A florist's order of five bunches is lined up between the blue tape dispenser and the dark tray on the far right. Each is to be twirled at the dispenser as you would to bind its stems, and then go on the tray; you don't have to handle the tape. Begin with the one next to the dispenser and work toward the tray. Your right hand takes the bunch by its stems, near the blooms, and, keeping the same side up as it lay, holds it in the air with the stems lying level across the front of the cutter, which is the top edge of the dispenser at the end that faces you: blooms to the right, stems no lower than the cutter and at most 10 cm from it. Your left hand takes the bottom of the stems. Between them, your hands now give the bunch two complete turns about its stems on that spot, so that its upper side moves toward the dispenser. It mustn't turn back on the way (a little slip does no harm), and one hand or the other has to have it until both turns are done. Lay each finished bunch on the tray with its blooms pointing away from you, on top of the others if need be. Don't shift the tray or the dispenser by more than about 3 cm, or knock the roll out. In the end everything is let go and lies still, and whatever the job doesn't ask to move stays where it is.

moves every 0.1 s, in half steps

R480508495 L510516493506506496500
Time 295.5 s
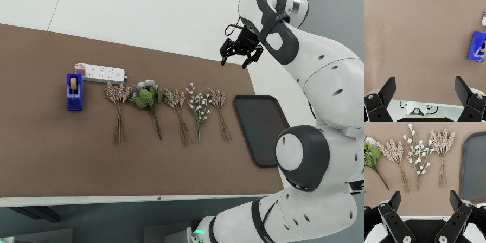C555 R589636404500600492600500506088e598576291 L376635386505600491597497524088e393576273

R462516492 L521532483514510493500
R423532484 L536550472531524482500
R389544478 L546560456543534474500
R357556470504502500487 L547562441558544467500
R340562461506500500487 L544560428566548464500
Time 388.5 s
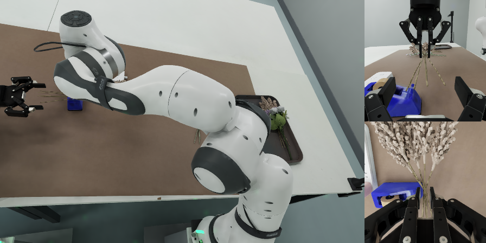C555 R459680374498600507516508402020e556593298 L428680368598499519519507402088e382584289

L498498498500500504460
L500498498500500502460
L500498498500500500460
L500500500500500500470
L498502500500500500484
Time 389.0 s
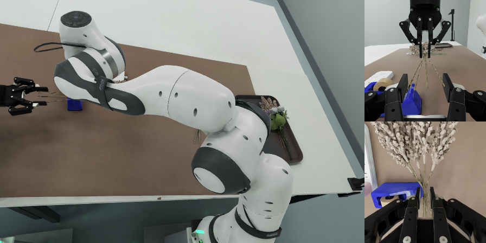C555 R459680374498600507516508402020e556593298 L428680368598500520520507402056e383583288

L498502500500500500484
L498502500500500500484
R502498498500500500531
R502498498500500500531
R502498498498500500531 L498502500474502495490
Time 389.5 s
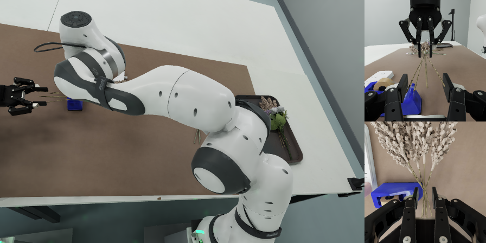C555 R459680374498600507516508402034e556593298 L428680368598500520520505402056e382583288

R502498498498500500523 L500500500451502489490
R502498498502500500511 L500500500413502483490
R502500498506500500500 L502500500387502478490
R502500500516498503500 L502500500369502473490
R502502500522498503500 L502500500361502472490
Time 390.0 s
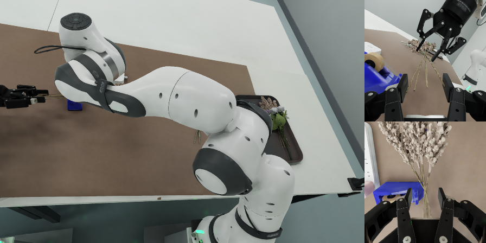C555 R459680374498599510516510402051e556593297 L428680368598500520517451414056e382583288

R504502498528498504500 L502500500359502472490
R506502494530500504500 L502500500357502472490
R508500494530500506500 L502500498355502472490
R508500496530500506500 L502500498355502472490
R510500499532498506500 L502500498359502472490
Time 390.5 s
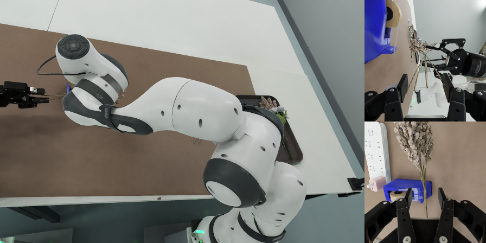C555 R458681375494595529516530406051e559588291 L428680368598499520501400491056e382583288

R510498499522500503500 L502500498399502480490
R510500499522500503500 L502502498397502480490
R508496502524500503500 L502502498387504478490
R506496504530500506500 L502502498367504475490
R504498502530498506500 L504502498361504474490
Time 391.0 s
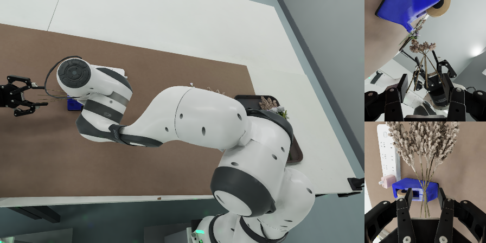C555 R459681375491589546516547413051e561585288 L428680368598499521486424564056e382583287

R504498500532498506500 L504502498357504472490
R506498500532500506500e470500422 L504500498355504472490
R504494502532500506500 L504500498353504472490
R498492502534500506500e427530364 L504500498353504470490
R490492505536500506500e416548357 L504500498353504470490
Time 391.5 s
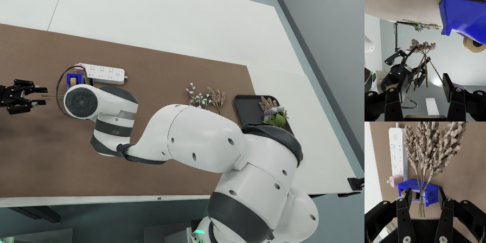C555 R462682374488579560515561423051e558585275 L427680368598500521479520596056e383583288

R481490511534500506500e415556371 L504500498353504470490
R475486515532500504500e420560389 L504498498351504470490
R473484517526500501500 L506498498357504470490
R477486521518500499500 L506498498397504478490
R481486521512500501500 L506498498395504476490
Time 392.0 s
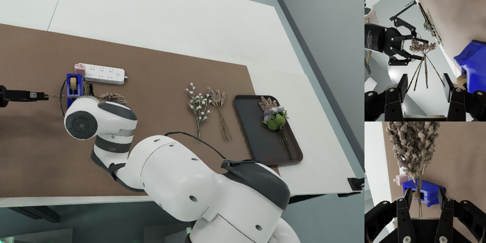C555 R462683373486571569514571431051e550590260 L428680368598501521489586549056e383583288

R481484517508500500500e469530472 L504496498385504474490
R479484513e472530468 L504496498367504471490
R479486509506498498500 L504496498362504468490
R482492505506498496500 L504496498358504468490
R488496503 L506496498377504471490
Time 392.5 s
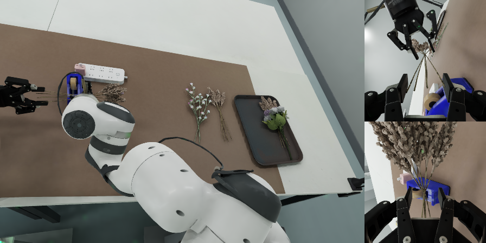C555 R460681375486569571512573432051e547593256 L427680368598501521506595468056e383583288

R496498504e481524473 L506496498395504476490
R502498504e483522473 L506498500435504484490
R504498500 L504498500464502490490
R502500498 L504496500486502495490
L504496500494502496490
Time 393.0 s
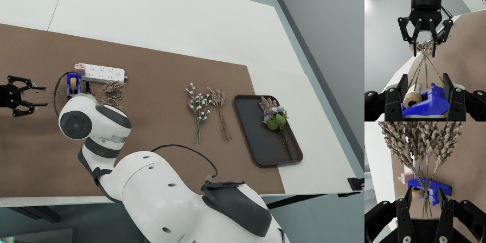C555 R459681376487568572514574434051e543597252 L427680368598501520514570430056e383583288

L506496500
L506496500
L506498500
L504498502
R502502496498498500460
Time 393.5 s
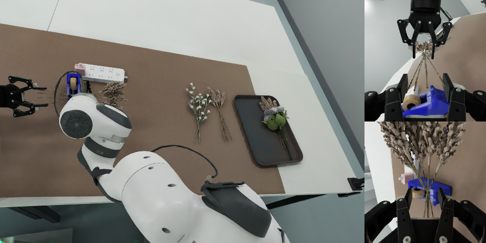C555 R459680376487568572513573433051e543597252 L428680367598500519513570430056e384583288

R502502496498498500460 L498500506
R502502496498498500460e497506490 L498502506
R502502496498500502465e497506490 L498502504
R502502498500500500479 L498504502
R500502500502500500480 L498504502
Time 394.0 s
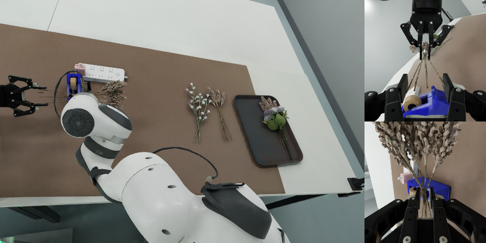C555 R459681376486569571513572432020e543597252 L428679368598500520514569430056e384583288

R500502500502500500480 L498506504
L498506504
L498506504
L498504504
L498504504
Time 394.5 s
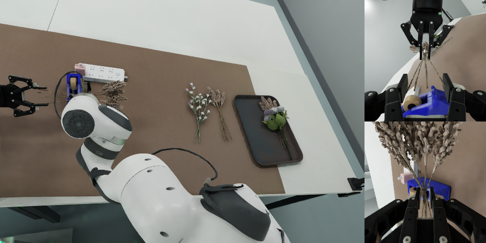C555 R459681376486568572513573433020e543598251 L428680368598500520514569429056e384583288

L498504502
L498502502
hold
hold
L498500502500500500533
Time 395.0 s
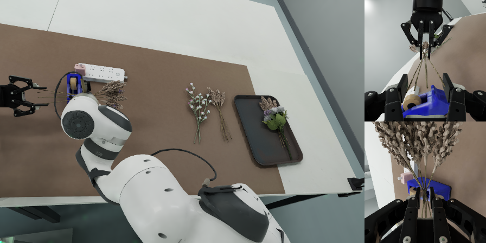C555 R459681376486568572513573433020e543599251 L428680368598500520514570430056e384584289

L498500500500500500533
L490500499500500500533
L480500495502500500521
Re494508492 L467502488524502505508
Re494510492 L457502480547502511500
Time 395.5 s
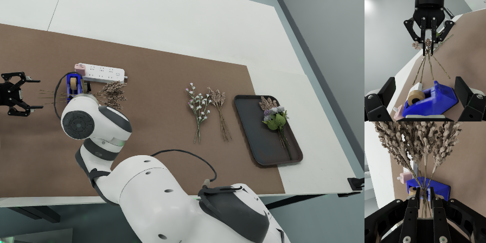C555 R459681375486569571513573433020e543599250 L425680370598500521514574434089e383584289

R500498502494500498490 L457500476585504517500
R500502500490500497490 L463500474615506522500
R500502500478502495490 L479500475633506527500
R496502498468502494490 L493500478641506530500
R490498497460500496490 L503500480645506530500
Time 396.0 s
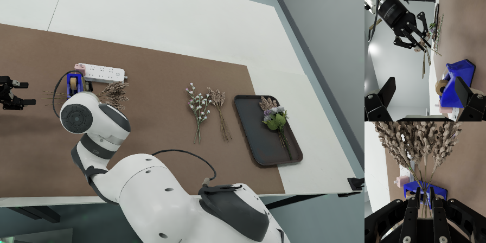C555 R462683376490573567515568428020e543598252 L418680369597500522499600505089e380584289

R484494495454498497490 L507498480645506530500
R484488495452496499490 L507498480647508530500
R482484493452496501490 L507498480646508532500
R482482491452498501490 L507498480646506532500
R483482489454498499490 L507498480647506530500
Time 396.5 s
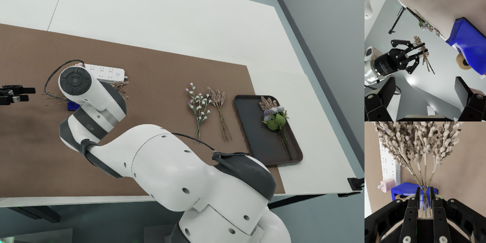C555 R462684376494587549517549415020e546593264 L418680369598500522482560578089e380585289

R483482489456498500490 L507498480646506532500
R483482489458498500490 L507498480646506532500
R484484491458498498490 L507500480648506532500
R486484493458498498490 L507500480642506532500
R486484499470500500490 L507500480603506524500
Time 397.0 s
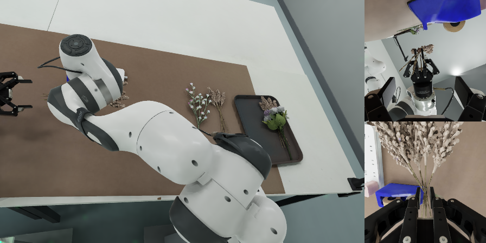C555 R462683373497597522519522404020e546594275 L418680369598499522480460589089e380585289

R486486505478500501490 L507500480605506524500
R486492505480500499490 L507502480615504526500
R486496501486500499490 L509502480634504531500
R486496507492500500490 L509502480640504532500
R488496507 L509502480644504534500
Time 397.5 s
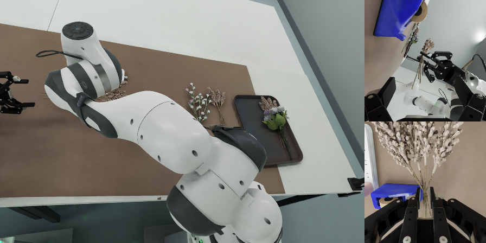C555 R461683373498599514519514403020e545595279 L418680369598498521492405532089e380585289

R488496505 L509504480646504534500
R490494505 L509504480646504534500
R490492505 L509504480648504534500
R492492508 L517504481644502532500
R496494506 L517506481605504526500
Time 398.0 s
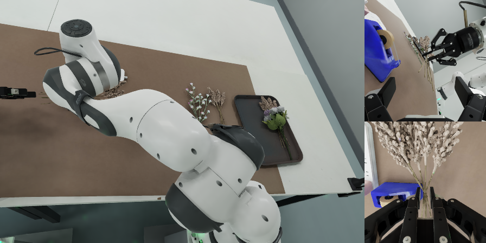C555 R460682374498599513519513403020e545596281 L419679369598498521511419443089e379585289

R498498504 L525506483605502526500
L539506488617502526500
L553504491635502529500
L554502493621500527500
L550502495605498522500
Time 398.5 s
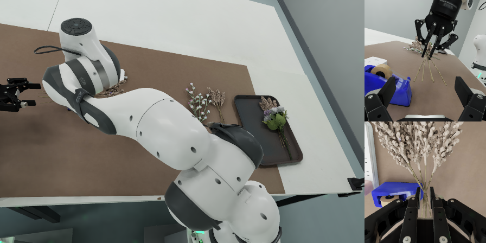C555 R460682374498599512519512403020e545596281 L423680369598499518518476404089e380585289

L538502492567498514500
L527502489538498508500
L519502489516498505500
L515502489508498504500
L515502489504498502500
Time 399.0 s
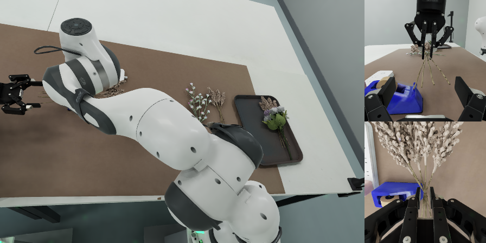C555 R460682374498599512519512403020e545596281 L426680369598499518518505402089e381585289

L517502489
L515502489
L513500489
L506496492502498502460
L502492496502498502460
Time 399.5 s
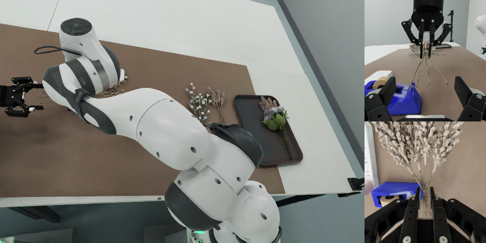C555 R460682374498599512519512403020e545596281 L428681368598499519519506402079e381584289

L500492498502498502460
L498492498502500502470
L498494498500500502484
L500496498500500500484
L500496498500500500484
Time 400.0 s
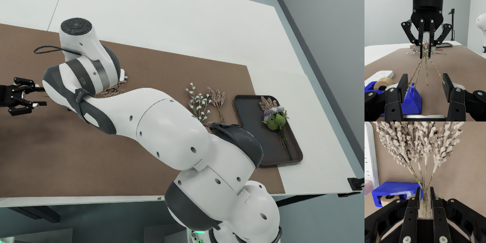C555 R460682374498599512519512403020e545596281 L428680368598500520520507402056e382583288

hold
hold
R500500498500500500531
R500502498500500500531
R500502498500500500531 L500500500474502495490
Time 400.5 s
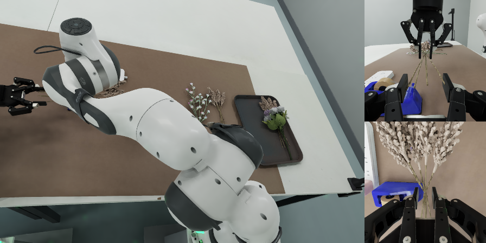C555 R460682374498599512519513403034e545596281 L428680368598500520520507402056e382583287

R502502498500500500523 L500500500451502489490
R502502500502500500511 L500500500411502481490
R504502502506500500500 L500500500381500475490
R502500502514500503500 L500500500363500472490
R502500504520500503500 L498500500355500470490
